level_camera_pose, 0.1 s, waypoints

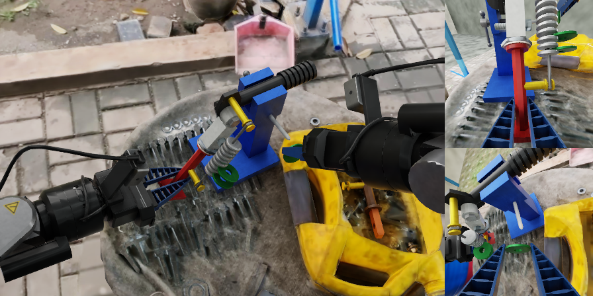R 168 679 385, -50 74 45, 86 47 17, 37. L -13 784 389, 86 19 47, 48 0 -88, 16. Camera 849, 6 87 50, 100 -7 0
R542670346450574545586547517037 L497696347586519547548500412016

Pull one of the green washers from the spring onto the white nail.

R542672351452570553586526544025 L496697347586520547548500412000
